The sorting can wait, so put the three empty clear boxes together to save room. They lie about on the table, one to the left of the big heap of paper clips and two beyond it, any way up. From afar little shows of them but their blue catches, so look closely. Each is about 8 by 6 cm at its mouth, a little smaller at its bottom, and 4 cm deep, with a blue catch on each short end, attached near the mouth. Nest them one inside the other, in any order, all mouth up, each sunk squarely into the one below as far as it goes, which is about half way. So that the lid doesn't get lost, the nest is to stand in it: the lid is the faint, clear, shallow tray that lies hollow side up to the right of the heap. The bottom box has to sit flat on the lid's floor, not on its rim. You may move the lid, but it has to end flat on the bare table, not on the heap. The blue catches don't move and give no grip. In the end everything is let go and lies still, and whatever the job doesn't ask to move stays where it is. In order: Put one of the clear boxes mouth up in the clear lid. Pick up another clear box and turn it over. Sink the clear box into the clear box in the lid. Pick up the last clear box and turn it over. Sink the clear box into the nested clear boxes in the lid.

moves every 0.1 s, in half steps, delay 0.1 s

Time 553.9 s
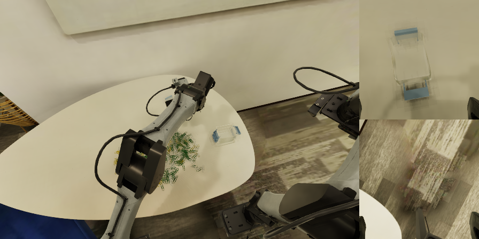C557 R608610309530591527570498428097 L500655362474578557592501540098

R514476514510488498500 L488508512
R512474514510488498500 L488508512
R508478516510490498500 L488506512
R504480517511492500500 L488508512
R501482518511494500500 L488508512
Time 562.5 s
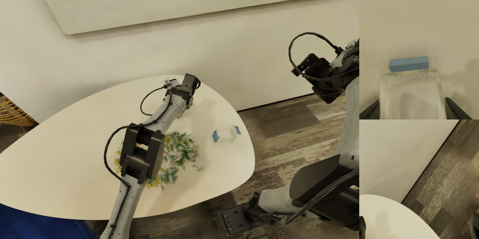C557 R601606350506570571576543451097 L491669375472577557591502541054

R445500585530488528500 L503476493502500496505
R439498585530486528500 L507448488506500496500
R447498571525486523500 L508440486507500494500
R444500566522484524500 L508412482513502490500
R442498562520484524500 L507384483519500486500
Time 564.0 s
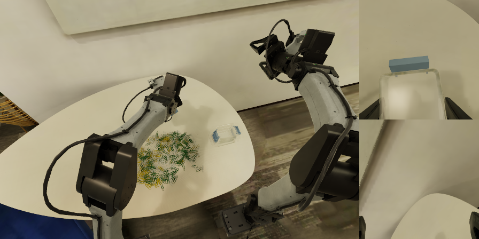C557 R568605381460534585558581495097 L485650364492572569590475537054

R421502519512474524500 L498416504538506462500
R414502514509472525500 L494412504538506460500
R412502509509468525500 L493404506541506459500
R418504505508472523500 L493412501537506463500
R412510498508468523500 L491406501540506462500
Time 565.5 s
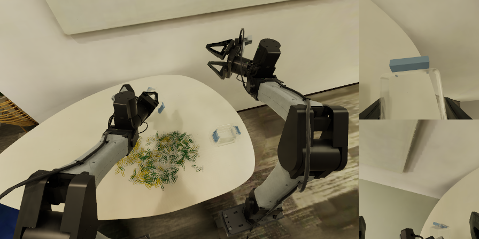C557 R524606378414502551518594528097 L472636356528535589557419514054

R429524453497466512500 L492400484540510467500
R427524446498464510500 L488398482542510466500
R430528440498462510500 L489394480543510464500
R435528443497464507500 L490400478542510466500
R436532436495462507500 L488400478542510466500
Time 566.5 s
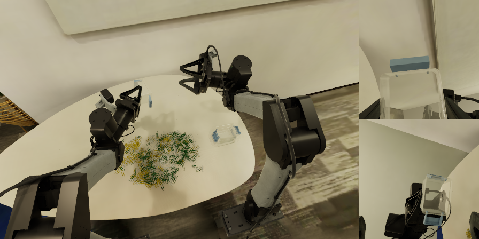C557 R500612359401493509496595530097 L463621351537496593521403487054

R445524455495478502500 L494442478528508479500
R454520470493486501500 L497450481523506486500
R461518484493492501500 L500456485519506491500
R463516491494496500500 L503464488517504496500
R467512497 L502472490513504499500
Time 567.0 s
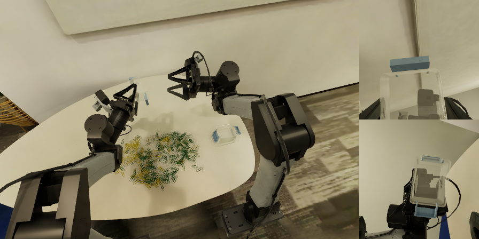C557 R490614352400492496491595529097 L462617349537484591510403479054

R470508500 L502476490511502500500
R472508506 L502476490511502500500
R472508506 L502478490511502500500
R471508507 L501476492511502500500
R474508506 L501476492511502500500
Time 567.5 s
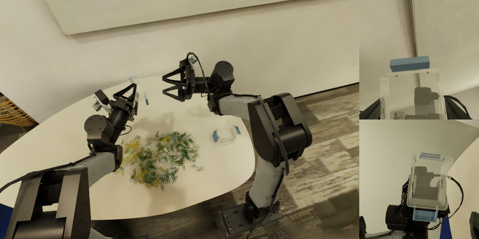C557 R486614350400492494491596528097 L462616349538483591509403478054

R479508509 L501476492511502500500
R485510509496504500500 L501476492511502500500
R490510509 L501476492511502500500
R490512509 L501476492511502500500
R491512507 L503476493511502500500
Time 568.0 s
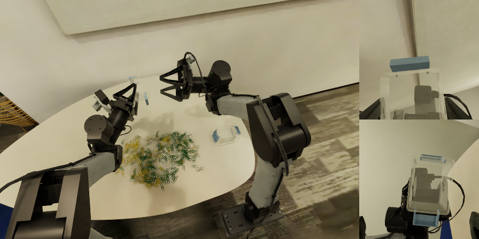C557 R484614350400492494491596528097 L462616349538482591509403477054

R491510507 L503480493509502499500
R491508507 L502486494506502500500
R491510507 L502490496
R491510507 L502492496
R491508507 L500492496
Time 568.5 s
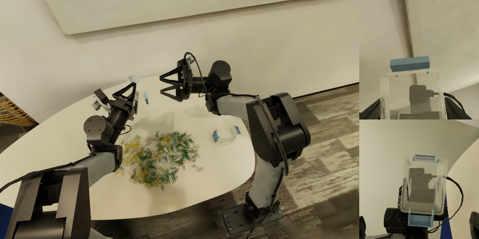C557 R484614350400492494491596528097 L462614348538480590509404475054

R491508507 L500492496
R491508507 L499492497
R491510507 L502492496
R491510507 L502492496
R491508505 L502492496
R492506503 L502492496
R492504503 L502492496
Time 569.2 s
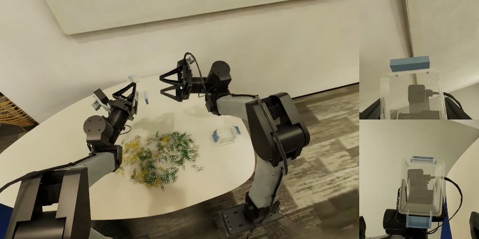C557 R484614351400492495491596527097 L462614348538480590509404475054

R490504502 L502492496
R490504502 L501494498
R491504501 L501494498
R493506501 L501494498
R492506503 L501496498
R492506503 L501496498
R493506501 L501496498
R492506503 L501496498
R467502501493502497500
R447500502489502495500 L501496498
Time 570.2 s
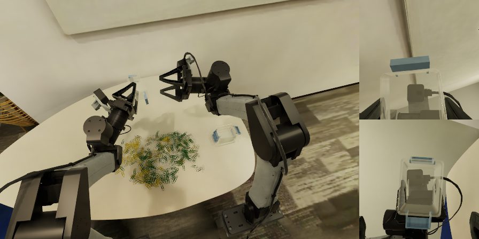C557 R484614351400492495491596527097 L462614348539479590509404474054

R444500500489502495500 L501496498
R447504502489504495500 L500496500
R458508508489506495500 L500496500
R461508510491506496500 L500496500
R468510508493506497500 L500496500
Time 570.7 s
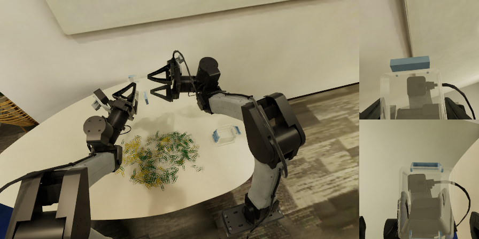C557 R475612350400494495492597523097 L462614348539479590509404474054

R471512507494504498500 L500496500
R475514507496504498500 L500496500
R474510506 L500496500
R475510503 L500496500
R475508503 L500496500
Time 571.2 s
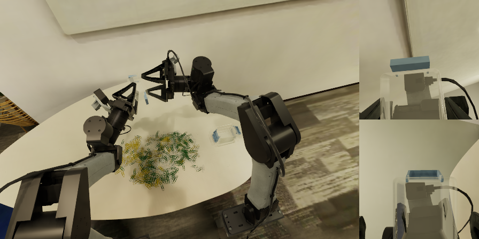C557 R470613351400494496493598521097 L462614348539479590509404474054

R478506502 L500496500
R483508504 L498496499
R488508504 L500496500
R490510502
R490510502
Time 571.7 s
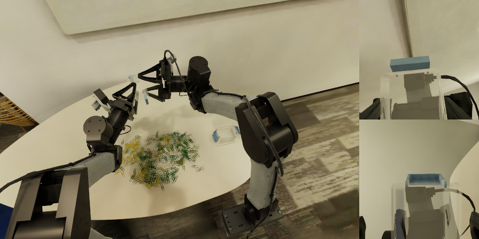C557 R468612351400494496493598521097 L462614348539479590509404474054

R491508501
R491508501 L498496499
R493508501
R491508501
R493508501
R493508501 L500496500
R491508501
R491508501
R493508501
R493508501
R491508501
R493508501
R493508501
R491508501
R491508501
R491508501
R493508501
R491508501
R493508501
R496506500
R496504500
R496504500
R496504500499500497495
R496504500499500497495
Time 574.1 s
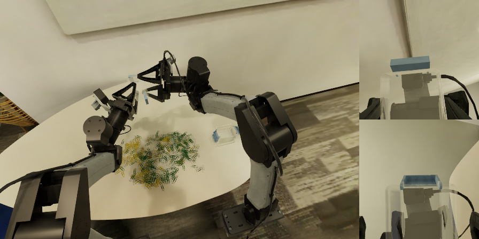C557 R467613351400494497494598521096 L462614348539479590509404473053

R496504500500500500490
R496502500500500500490
R496502498500500500490
R496502498500500500490
R496502498500500500490
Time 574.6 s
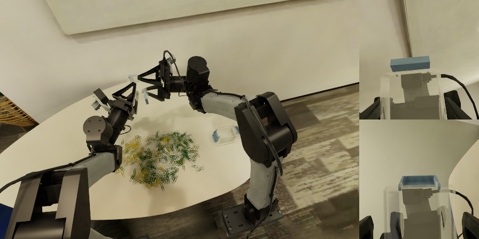C557 R467613351400495497494598520080 L462614348539479590509404473053

R496502498500500500490
R496502498500500500490
R496502498500500500490
R497502501500500500490
R499502502500502500490
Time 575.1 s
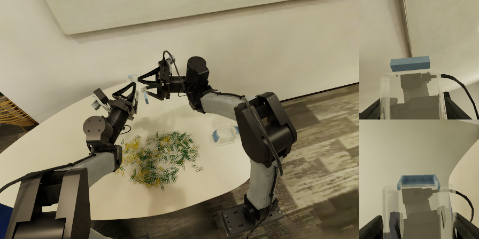C557 R467613351400495497494598520062 L462613348539479590509404473053

R500502500500500500490
R500500500502500501490
R500500500502500501495
R500500500502500501495
R500500500502500501495 L500504500498500499527
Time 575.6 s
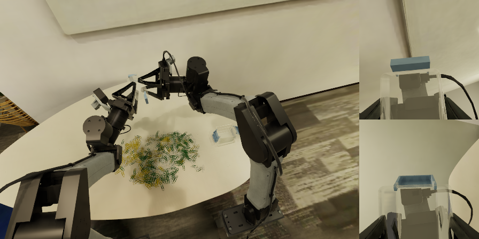C557 R467614351400495497495598520057 L462613348539478590509404473053

R500500500502500501505 L500504500498500499527
L500502500498500499517
hold
hold
hold
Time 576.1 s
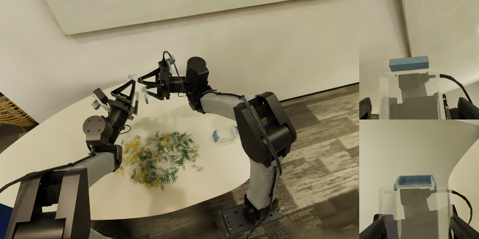C557 R467614351400495497495598520057 L462613348539478590509404473079

R528498512 L489510474
R555496525500502500500 L477518447
R555498525 L477520445
R567502521493510495500 L474518437496502505519
R568506509489514491500 L476514432494504508519
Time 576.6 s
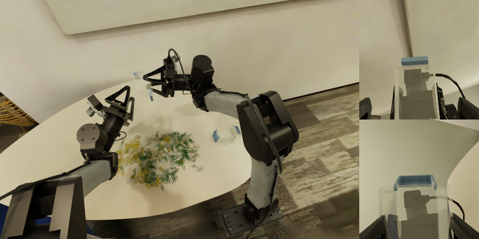C557 R472613355400495499495597522057 L458614342537480591509404475084

R570508499486518488500 L471518423491504511510
R570496488485526483500 L469520429481502520500
R574490488486536481500 L471524440469502528500
R573498485483542478500 L471528449459502535500
R573512487480544476500 L473540456452502538500
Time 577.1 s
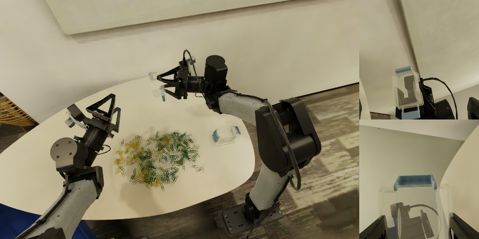C557 R484615354401503514505599515057 L450609328536485592519405477098

R574524490476546475500 L472550464445502538500
R576534490472548473500 L472556464442502536500
R578534489472550473500 L472560458440502536500
R579532487474550474500 L472558454442504534500
R579532487474550474500 L471556449442504534500
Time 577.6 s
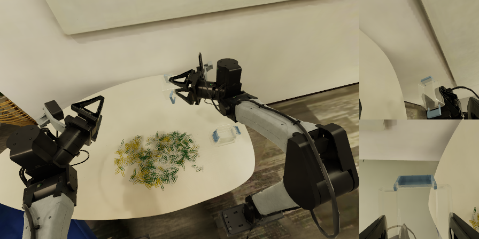C557 R495616352410519539521598500057 L441605321531515594543410500098

R582534486472550473500 L473552445444504535500
R582536486471550475500 L474546444446504536500
R585538483471550475500 L469546444446502536500
R586540482471550475500 L463548443444500535500
R585540479469552476500 L462548441444498535500
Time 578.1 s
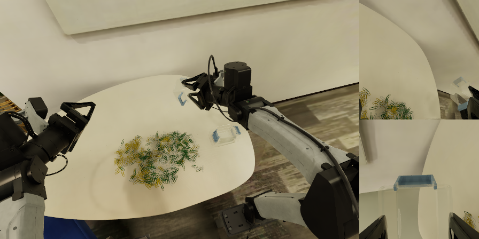C557 R507619351428537559533593483057 L434604312523543587563425521098

R585538477469552476500 L460542440446498536500
R586534475471552477500 L459538437446498536500
R586528475472552478500 L458534439448498537500
R582518476476552479500 L456532438446498536500
R580510475478552480500 L456530438446498536500
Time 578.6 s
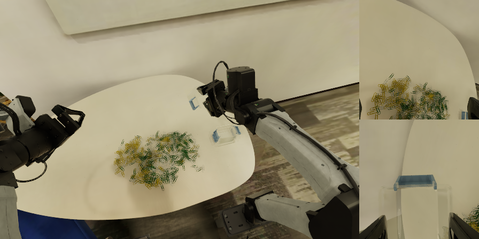C557 R521625348455557569539582458057 L427603304507567574577449539098

R580508475479552478500 L453528437446498536500
R582508474479554478500 L453526435448496537500
R584508470479554478500 L452524434448496537500
R587512469479554478500 L453520437448496537500
R587516469477554477500 L453518441449498535500
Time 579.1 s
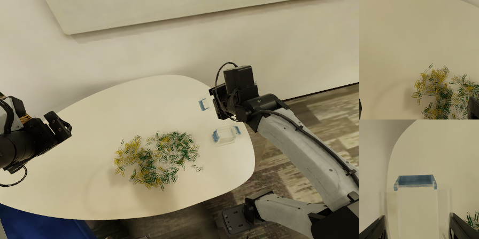C557 R532627346484569571535571439057 L418601295486581557583479551098

R587520469475554477500 L466522456458500524500
R585522468476554475500 L481524468469500513500
R586522464476554475500 L493524480478502506500
R587520463476554475500 L498522488484502502500
R588518461476556475500 L500520494487504501500
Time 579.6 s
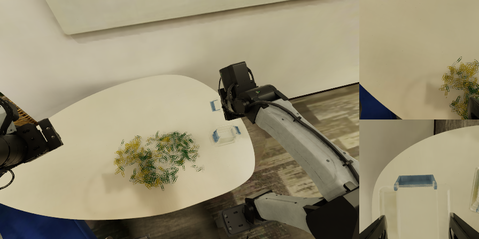C557 R544630344513577563524559423057 L413601289474586544583497555098

R590518460477556473500 L502520496487504499500
R581532451473550471500 L502520496488504497500
R570538447471542471500 L503518497488504497500
R558534448474532474500 L503518499488504497500
R539528453479520478500 L503518499490504498500
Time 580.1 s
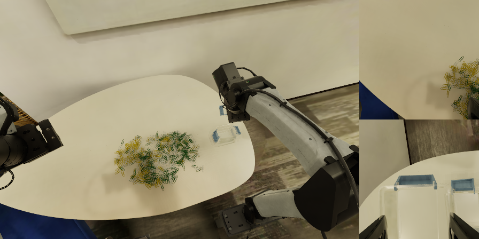C557 R554636341537581545512544411057 L413601288473586543584499555098

R526520459483512484500 L501518498490504498500
R521520461484508487500 L503518499490504498500
R514522460484504487500 L502518501490504498500
R514524460484504487500 L502518501490504498500
R516526461484504487500 L500518500490504498500
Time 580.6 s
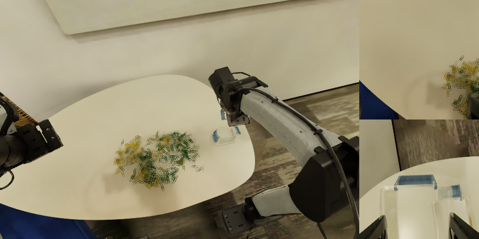C557 R555639338543582539511538408057 L413601288473586543584499555098

R518526462484504487500 L501518498490504498500
R518524462484504487500 L502518501490504498500
R517520464486504488500 L502518501490504498500
R518514466488504488500 L501518498490502498500
R522512468489506491500 L501518498490502498500
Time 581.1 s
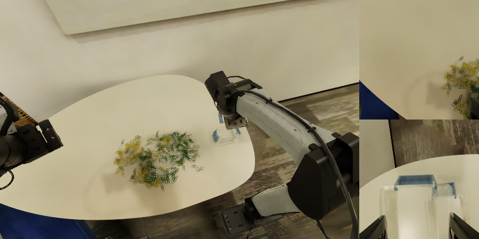C557 R553642337543582537513535407057 L413601288473586543584499555098

R524510469489506491500 L501518498490502498500
R524510469489506489500 L502518501490504498500
R524510469489506489500 L502518501490504498500
R524510469489506491500 L502518501490502498500
R524508469490506492500 L501516498492502499500
R523508471490506492500 L501514498492502499500
R523508471490506492500 L501516498493502497500
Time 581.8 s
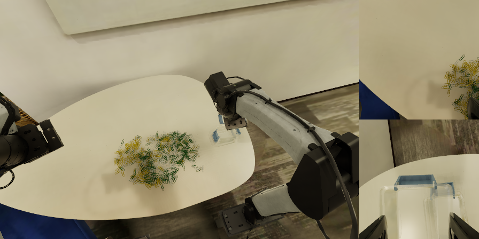C557 R553643337543582537513535407057 L413602288473587542584499554098

R523506471490506492500 L501514498493502497500
R523506471490506492500 L501516498493502497500
R523506471490506492500 L503516499493502497500
R523506471490506492500 L503514499493502497500
R523506471490506492500 L501514498493502497500
R520504474490506492500 L501514498493502497500
R517500481494504493500 L501514498493502497500
R512498488498504495500 L502514501493502497500
R508498492 L502514501493502497500
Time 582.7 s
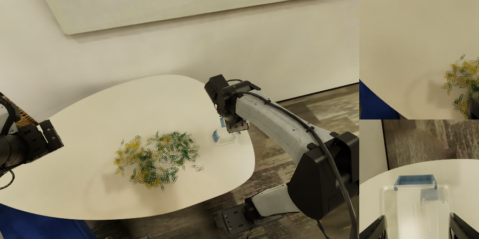C557 R555644334546582533513530406057 L413602288473587542584499554098

R507498494 L500512500493502497500
R507498494 L501510498
R504498495 L501508498
R504498495 L500506500
R504498495 L500506500
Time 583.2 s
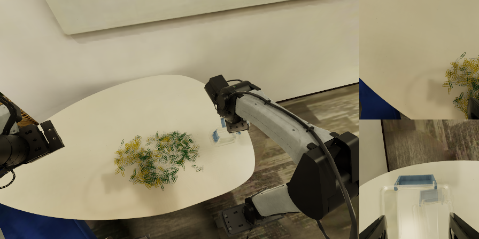C557 R555644334547582532513530406057 L413603288474588540584500554098

R504498495 L500506500
R504498495 L500506500
R504498495 L502506501
R503498497 L502506501
L500504500
L500504500
L500504500
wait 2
R496502500500498500500
R490506502498496499500
R490506504
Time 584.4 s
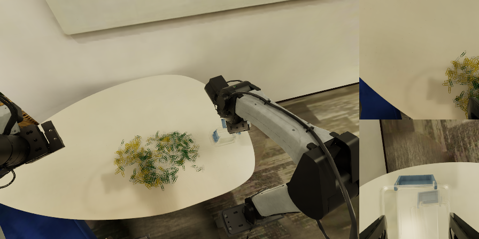C557 R556644333548582532512529405057 L413603288475588539584500554098

R484510506496492498500
R482512508496492498500
R482514508494492498500
R481518509494490498500
R478518510494490498500
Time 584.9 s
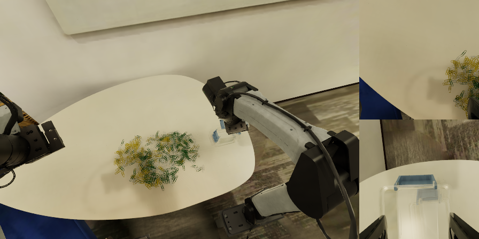C557 R554645333548582532515528405057 L413604288475589539584500554098

R480516511494490498500
R482520508493490497500
R482522506493490497500
R482518506494492498500
R484520502493492497500
